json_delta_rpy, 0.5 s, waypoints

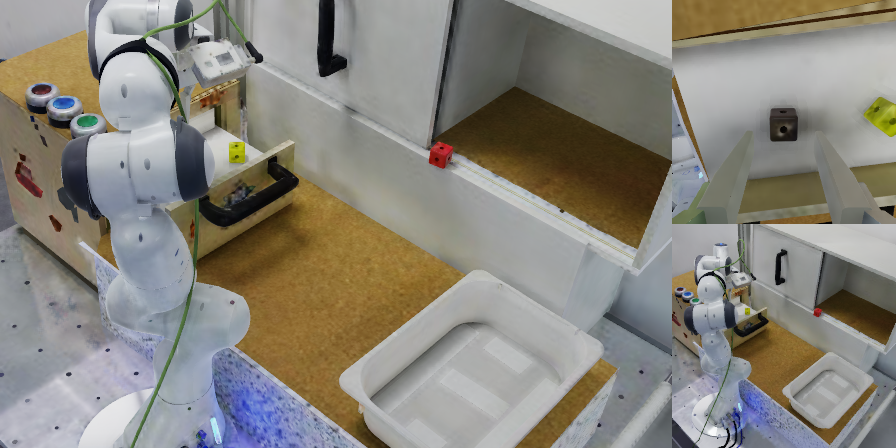R 338 -290 240, 0 0 -100, -12 -99 0, 43. Camera -865 636 1242, 49 -59 -64, -74 -67 5

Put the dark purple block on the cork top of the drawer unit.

{"arm": {"position": {"x": -30.6, "y": 8.4, "z": -31.8}, "rotation": {"roll": 0.3, "pitch": 0.0, "yaw": 0.0}, "grip": 1.00}}
